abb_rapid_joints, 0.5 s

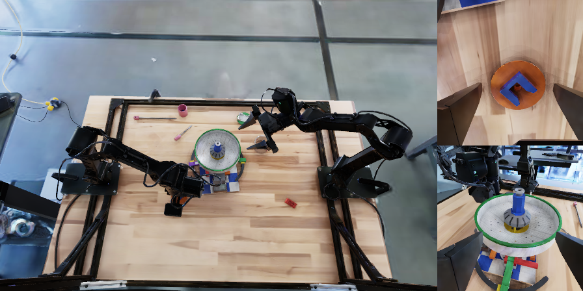R joints -37 84 41 9 -53 -29, 110 -92 184, -32 89 -34, 94 34 2, 79. L joints -11 106 61 -45 -1 -7, -61 155 24, 0 -1 -100, -100 8 0, 79. Camera -314 6 1024, 42 0 -91, 1 -100 1
T_ROB_R: MoveAbsJ [-37.2,83.6,41.1,9.3,-52.7,-28.7], vmax, fine, tool0;
T_ROB_R: g_MoveTo 78.5;
T_ROB_L: MoveAbsJ [-10.7,105.6,61.4,-44.6,-0.8,-6.9], vmax, fine, tool0;
T_ROB_L: g_MoveTo 78.9;

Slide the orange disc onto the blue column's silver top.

T_ROB_R: g_MoveTo 79.4;
T_ROB_L: MoveAbsJ [-10.7,106.6,60.6,-42.9,-0.9,-6.9], vmax, fine, tool0;
T_ROB_L: g_MoveTo 79.3;
